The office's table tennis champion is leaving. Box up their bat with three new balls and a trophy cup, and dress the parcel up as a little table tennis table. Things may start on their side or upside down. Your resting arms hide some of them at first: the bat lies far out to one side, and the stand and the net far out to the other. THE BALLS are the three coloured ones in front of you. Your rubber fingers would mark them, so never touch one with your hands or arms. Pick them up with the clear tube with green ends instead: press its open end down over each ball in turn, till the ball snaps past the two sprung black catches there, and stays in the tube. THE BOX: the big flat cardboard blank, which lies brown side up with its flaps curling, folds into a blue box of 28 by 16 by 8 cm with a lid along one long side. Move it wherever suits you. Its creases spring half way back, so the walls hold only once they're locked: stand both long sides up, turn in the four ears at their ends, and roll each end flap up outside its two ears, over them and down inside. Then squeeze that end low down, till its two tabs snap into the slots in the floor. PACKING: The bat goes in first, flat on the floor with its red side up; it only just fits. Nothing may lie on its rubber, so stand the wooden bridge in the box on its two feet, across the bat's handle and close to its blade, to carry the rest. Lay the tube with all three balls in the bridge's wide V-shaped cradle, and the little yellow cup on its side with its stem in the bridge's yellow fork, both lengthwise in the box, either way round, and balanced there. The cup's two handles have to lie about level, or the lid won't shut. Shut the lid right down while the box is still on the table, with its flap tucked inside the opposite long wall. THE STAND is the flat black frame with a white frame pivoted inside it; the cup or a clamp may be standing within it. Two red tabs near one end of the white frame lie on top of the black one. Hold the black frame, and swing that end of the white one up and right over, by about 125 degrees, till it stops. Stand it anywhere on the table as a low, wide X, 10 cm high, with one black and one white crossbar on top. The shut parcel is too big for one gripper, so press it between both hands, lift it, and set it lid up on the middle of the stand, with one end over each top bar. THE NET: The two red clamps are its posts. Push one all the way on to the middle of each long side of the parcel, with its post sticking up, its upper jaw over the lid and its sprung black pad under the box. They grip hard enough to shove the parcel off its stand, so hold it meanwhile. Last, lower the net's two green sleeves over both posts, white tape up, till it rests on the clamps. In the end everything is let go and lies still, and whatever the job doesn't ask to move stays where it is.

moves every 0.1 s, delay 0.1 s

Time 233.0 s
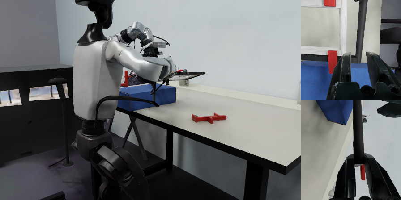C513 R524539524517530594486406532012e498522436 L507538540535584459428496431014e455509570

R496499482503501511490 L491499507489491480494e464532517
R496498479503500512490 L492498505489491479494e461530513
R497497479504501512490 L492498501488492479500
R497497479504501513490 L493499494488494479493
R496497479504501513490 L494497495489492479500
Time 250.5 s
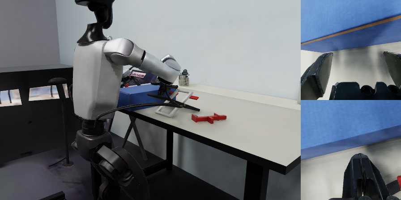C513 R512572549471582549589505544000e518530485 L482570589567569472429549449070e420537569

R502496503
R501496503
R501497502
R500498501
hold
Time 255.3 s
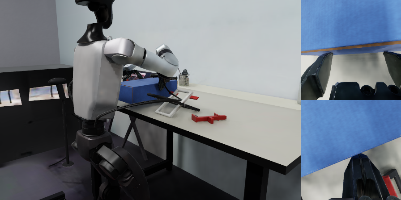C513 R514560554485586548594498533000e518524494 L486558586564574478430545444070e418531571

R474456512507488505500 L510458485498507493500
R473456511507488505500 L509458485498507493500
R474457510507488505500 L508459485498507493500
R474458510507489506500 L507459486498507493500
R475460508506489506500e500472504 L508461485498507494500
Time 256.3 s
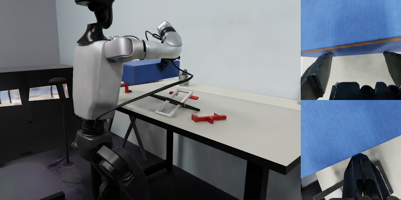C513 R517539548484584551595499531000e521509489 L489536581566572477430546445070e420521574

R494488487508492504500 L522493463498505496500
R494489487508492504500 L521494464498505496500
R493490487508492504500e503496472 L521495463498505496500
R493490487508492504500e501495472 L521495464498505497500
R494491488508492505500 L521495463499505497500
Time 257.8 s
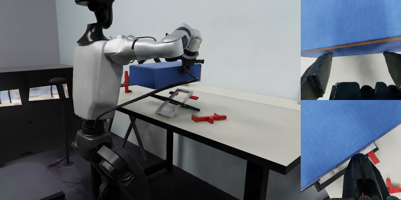C513 R538540516492580560599498515000e517507456 L510537548565572476431544443070e446522574

R498489491510492504500 L522491465500505495500
R495493497510491504500 L518495471500505495500
R492496502509491504500 L515498476500505495500
R488502508508490504500 L511503483500505495500
R487505510508491504500 L509506485500506494500
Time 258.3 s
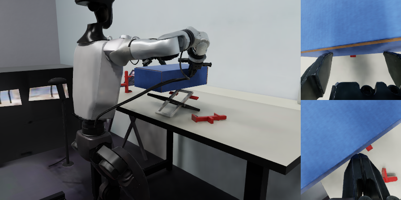C513 R543543509493578562599498514000e514506451 L514540541564573477430543442070e454523571

R487506511508491504500 L507506488500506494500
R489506511507492503500 L507503488500507493500
R490505510507493503500 L506501489500507492500
R491506508506494503500 L505501490500507493500
R495503502506494503500 L502499494500507493500
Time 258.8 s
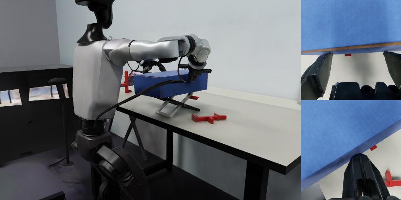C513 R542549509490576564598499518000e514508450 L514547541565572475430544443070e451528571

R497499499505494503500 L499499499501505495500
R498498497504495503500 L498500501500504496500
R501498495503498502500 L497498503500502497500
R504498493 L497496505
R505498492 L498493508
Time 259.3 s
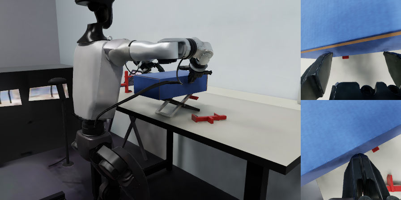C513 R541548509483573567597500524000e513509450 L512548541566569471428546447070e447529572

R508497491 L498494510
R508497490 L498494510
R509497490 L498495511
R507499492 L500495509
R505499494 L501496506
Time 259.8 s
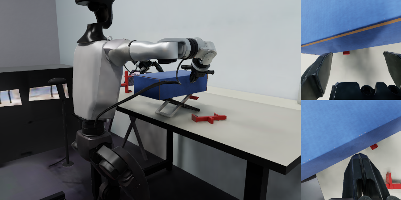C513 R543547507483572567597501524000e513509449 L510547543566569470428546447070e444529573

R503500496 L503497504
R503500496 L503497505
R503500496 L503497505
R503500496 L503497505
R502500498 L503498505
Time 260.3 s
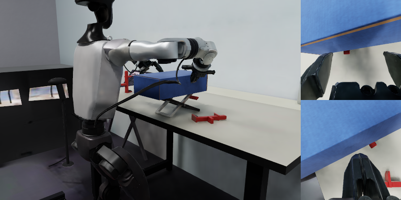C513 R543547506483572567597500524000e513509449 L510546543566569471429546447070e444529573

R502500499 L502498504
R501500499 L501499502
hold
hold
hold
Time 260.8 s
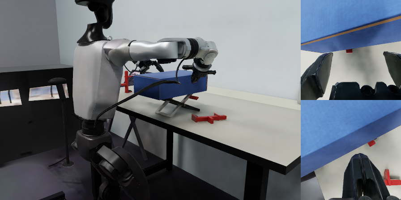C513 R544547506484572567597501523000e513509449 L511546545567568472430547446070e441529573

L491500511499498500500
L481499523499496499500
L480498522499497498500
L481499521496493495500
L481502523494487493500
L478504531493481491500
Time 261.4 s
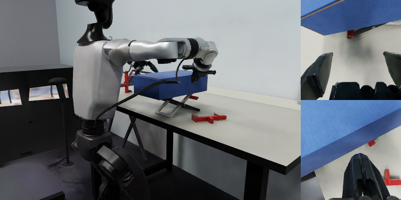C513 R544547506484572567597501523000e513509449 L502549556572566478438545436070e430531573

L480500531494481489500
L480499533494481489500
L480498533494481489500
L479499534494481490500
L479500535494480490500
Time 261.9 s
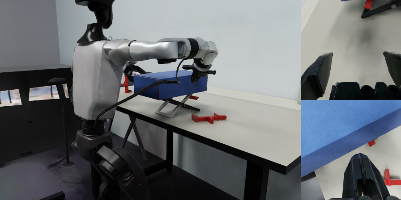C513 R544547506484572567597501523000e513509449 L491552572584554498471542414070e411537565

L479500534494480490492
L478502534494480490492
L477503534494481491481
L477504534494481491485
L476504534494480492491
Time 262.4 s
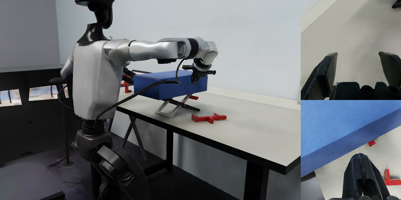C513 R544547506484572567597501523000e513509449 L482555585588545517501535406050e404542557

L476506534493480492500
L475507533492480492500
L475508533492481492500
L474509532492481493500
L474509532492481493500
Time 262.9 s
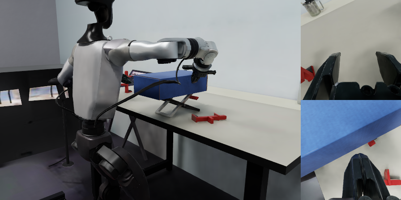C513 R544547506484572567597501523000e513509449 L470558602583537542537522409049e403546550

L474509532492480493500
L475509532492480492500
L484505520495487495500
L485506517495489496500
L486505516495490496500
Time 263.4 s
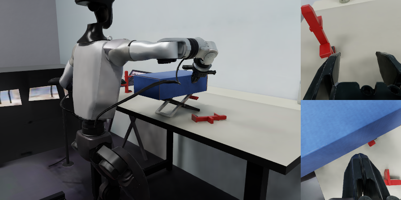C513 R544547506484572567597501523000e513509449 L462561614573535558559510420049e405549549

L485506518495489495500
L491504511496493497500
L493503509497494497500
L494503508497495498500
L493503508497495497500
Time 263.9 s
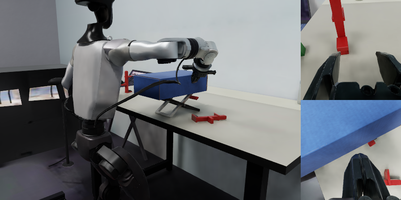C513 R544547506484572567597501523000e513509449 L457563620567535566569503428049e407550550

L495503506498496498500
L496502505498496498500
L497501505499497498500
L497501505498497498500
L496501504498497498500
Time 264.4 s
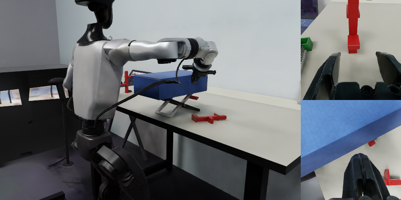C513 R544547506484572567597501523000e513509449 L455564623564535569574499432049e408551550

L499500502
hold
L502500498
L502499498
L503499498
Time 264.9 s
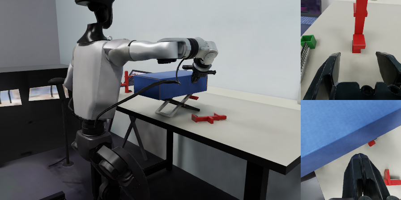C513 R544547506484572567597501523000e513509449 L454564624562535570575498434048e409551551

L502499498
L502499498
hold
hold
hold
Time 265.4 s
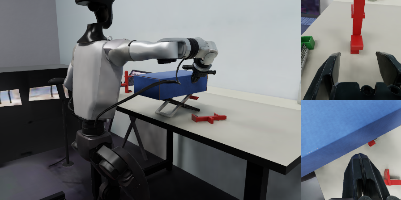C513 R544547506484572567597501523000e513509449 L455564623563534570575498433048e409551551

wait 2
L505503507
L511506513501499501500
L509506512
L508507510501500502495
L508506510500500501495
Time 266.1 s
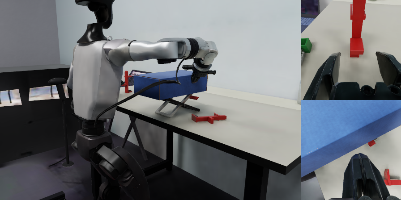C513 R544547506484572567597501523000e513509449 L458566627562535570575498434046e412551554

L510504512
L507504509
L506503507501500501492
L506502506501500501492
L507501507502500500495
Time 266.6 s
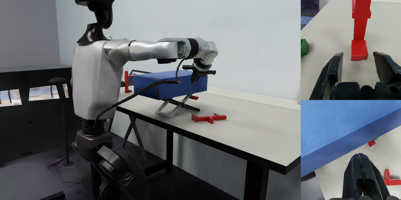C513 R544547506484572567597501523000e513509449 L461568630562536570575498434037e415550556

L507501507
L507501507
L507501504
L505500502500501500464
L504499501500501500464
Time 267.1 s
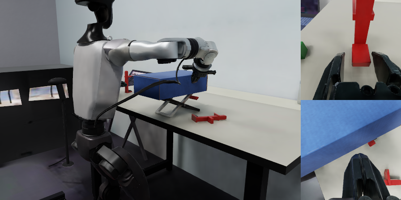C513 R544547506484572567597501523000e513509449 L462569632561535571576499435023e418550558

L503498501501501500478
L503498501501501500479
L503498501501501500479
L503498500501500500479
L502498500
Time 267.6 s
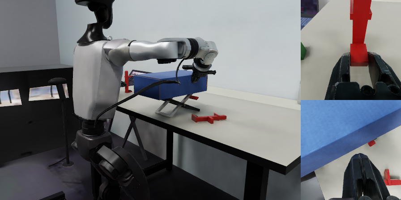C513 R544547506484572567597501523000e513509449 L463569632562535570575499434022e418550558

L501498500
hold
hold
L501484499500501500490
L502470497
L501471498500502499490
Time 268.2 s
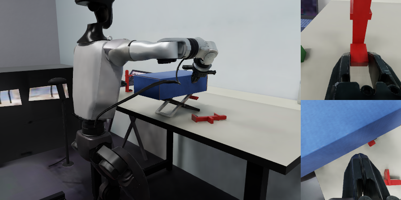C513 R544547506484572567597501523000e513509449 L464563632563535570574501433022e417549558

L505482486499508499490
L510491475498515500490
L516491465499521500490
L518491463500523499490
L518494461500523499490
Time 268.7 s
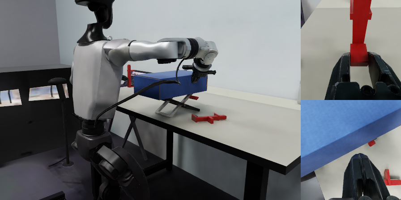C513 R544547506484572567597501523000e513509449 L468559622576536555558500419022e413547558

L519493461500523499490
L519492461500524499490
L518493461500524499490
R499501500501496496514 L517495461499524500490
R497502499503492492507 L517495461499523500490
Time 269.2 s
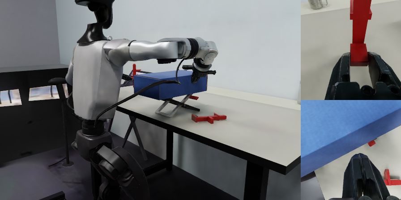C513 R544547505484572567597500524003e513509449 L476556605590535524526500403022e409545558

R497502499505489489507 L516495461499523500490
R497500500506487488500 L516495461499523499490
R497499501506487488507 L517494461499524499490
R498500500506488488505 L517493461499524499490
R497500499506488488509 L516494461499523499490
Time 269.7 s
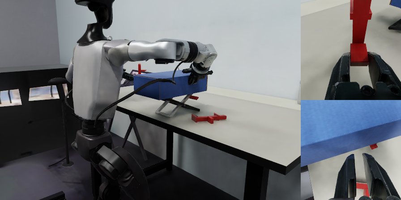C513 R542549505482570569590484540013e512510447 L484554588593535491490499400022e410543560

R498500500506488488507 L516495461499523500490
R497500500505488488514 L516495461499523500490
R497501500505488488511 L515495462499523500490
R496502500505488489516 L515496462499523500490
R497501501506489490511 L515496462499523501490
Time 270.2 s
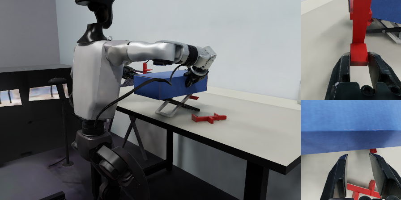C513 R541549505481568571576465554036e511511446 L493550569583535455452500412022e416542564

R498501501504493493506 L509499476499515501490
R498501501504494494511 L507501478498513501490
R498501501504494494510 L507500480498512501490
R498501501504493494506 L510497478498513500490
R498501500502495496500 L506499487498508500490
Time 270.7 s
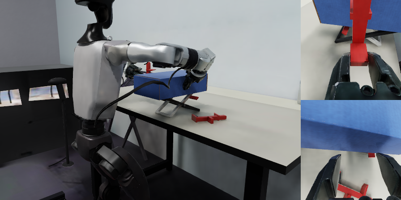C513 R540550505480566572567455560049e511513446 L496549559571535439435500424022e423541567

R499501500501498498500 L505500489498507501490
L505498490499507500490
L506497490499507500490
L504498492498505500490
L504498493498504500490
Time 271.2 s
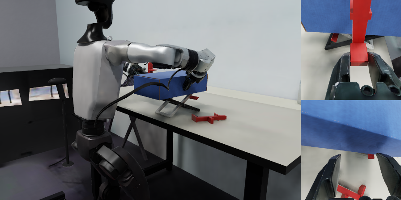C513 R540550505480566572565454560049e511513446 L498549554564536432427499431022e427541568

L504498493499504499490
L505498493499505499490
L504498493499505499490
L503497496499503500490
L502498499
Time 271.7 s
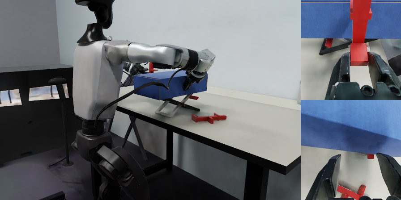C513 R540550505480566572565454560049e511513446 L499549551559536428423499437022e430541568

L502498501
L501498501
L501498501
L501498501
L501497501
L501498501
L501498501
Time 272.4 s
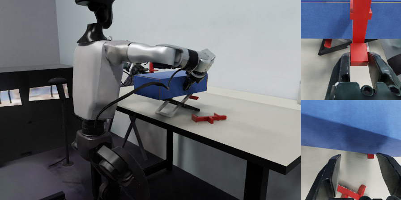C513 R540550505480566572565454560049e511513446 L500549551559535428423498436022e430541568

hold
hold
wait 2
R497500504 L503500495499500498490
R493501508501499501500 L506500490498500496490
R493502507 L508501488498500496490
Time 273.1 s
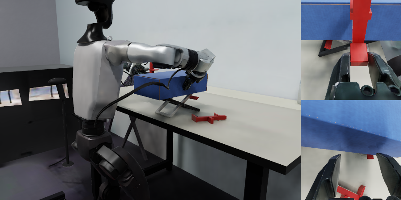C513 R539549507480565573565453560049e511513446 L501548550560532427423500437022e431542568

R496503504 L508502488
R498503502 L508504489
R498503501 L508503488
R496502502 L509503486
R496502503 L510501486
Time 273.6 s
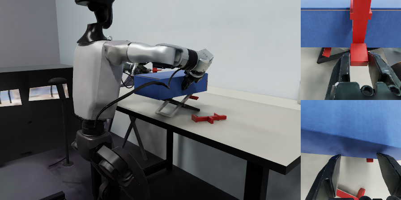C513 R539550507481565573566453559049e511513446 L504549546561531427423498436022e433544567

R495502503 L511499485
R495501503 L511498484
R496501502 L508499487
R497501501 L506499491
R496501501 L503499492
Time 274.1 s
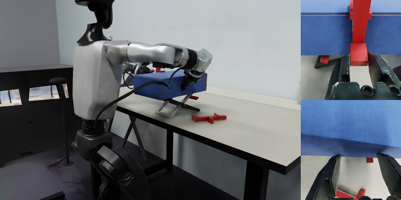C513 R539550508482566573567454558049e511513446 L507549543561532428424499435022e436544566

R497501500 L502500493
R499501497 L501499494
R501501496 L500499495
R502500495 L499499496
R504499495 L498499497
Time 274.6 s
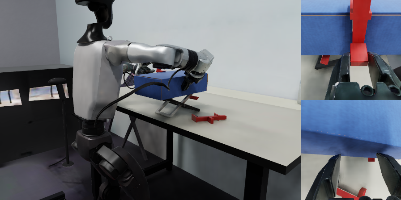C513 R539551506479566572565454561049e511513446 L508549542561532428424499435022e436544566

R506498494 L498499498
R506498494 L498499499
R505498497 L498499499
R503497500 L498500499
R501497501
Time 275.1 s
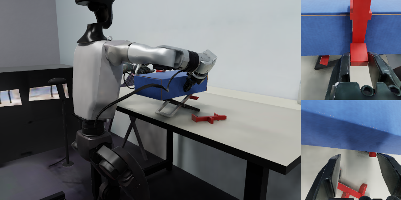C513 R540551504479566572565454561049e511514447 L508549542561532427423499436022e436544566

R501498501
R501498501
R501498501
R500498501
hold
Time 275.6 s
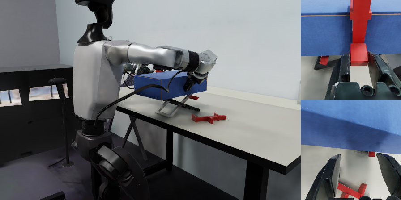C513 R541550504479566573565454560049e511515447 L507549542561531427423500436022e436544566

hold
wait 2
R508506493498507503500
R515512485496514507500
R521517479495520510495
R522519477495521511495
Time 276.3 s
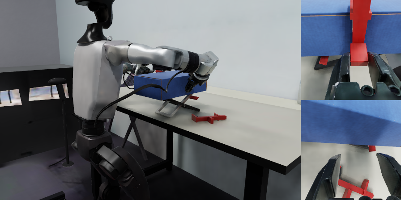C513 R544553500484566573575460553048e511515446 L507549542561531427423500436022e436544566

R521519477495521511495
R520520477495521512500
R517521478494521512500
R516521479494521512500
R514521480494521512500
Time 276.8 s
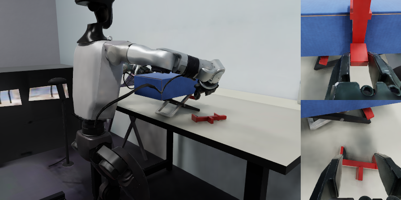C513 R552561491495569572592476530043e511517446 L507549542561531427423500436022e436544566

R513521481494521512500
R508515486496514508500
R506515487496513508494
R506514488496513507494
R506515487495513508500
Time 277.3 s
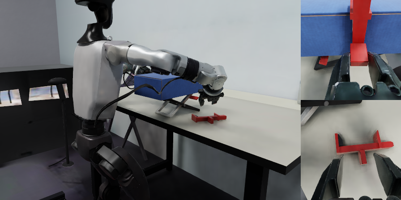C513 R556566486502572569599489508038e511518446 L507549542561531427423500436022e436544566

R504511490496509505500
R503510491497507505500
R503508492497507504500
R503509491497508505500
R503509492497507504500
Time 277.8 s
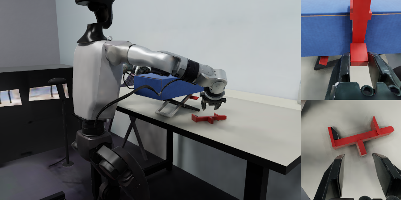C513 R557570483505575566600496497038e511519447 L507549542561531427423500436022e436544566

R504509492497507504500
R504509492497507504500
R502506493497505503500
R500505495498502502500
R499503497
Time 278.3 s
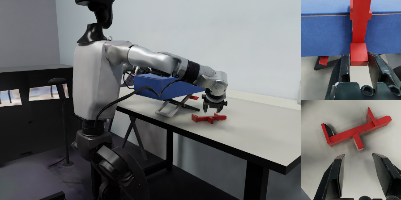C513 R558572481507576565599500489038e511519447 L507549542561531427423500436022e436544566

R500502497
R499502497
R499502497
R499502497
R500502498
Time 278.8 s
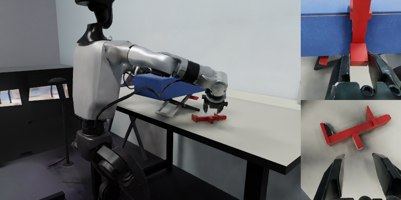C513 R558572481507576564599500489038e511519447 L507549542561531427423500436022e436544566

R500501498
hold
hold
hold
R501507506
R502514511
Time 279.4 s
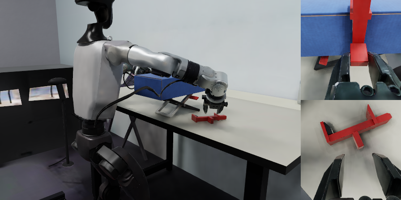C513 R558573481507576564599501489038e512520448 L507549542561531427423500436022e436544566

R503518514500501500495
R503517510499501500494
R502514508
R501509504
R501507504
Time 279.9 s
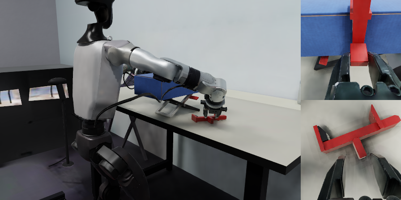C513 R559579486506576564599501489033e513524451 L507549542561531427423500436022e436544566

R501506505
R501507506
R501507506
R502508506
R501507506
